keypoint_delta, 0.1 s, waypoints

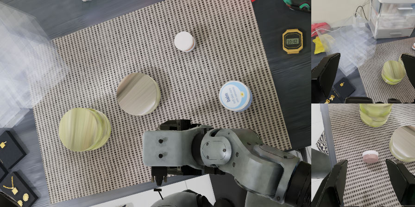R -234 708 -11, -80 60 1, 2 1 100, 51. L -509 546 -67, 10 27 96, 99 -3 -10, 82. Camera 771, -33 94 8, 94 33 0

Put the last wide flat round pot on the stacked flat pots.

R498500505500499470502500531 L500500500
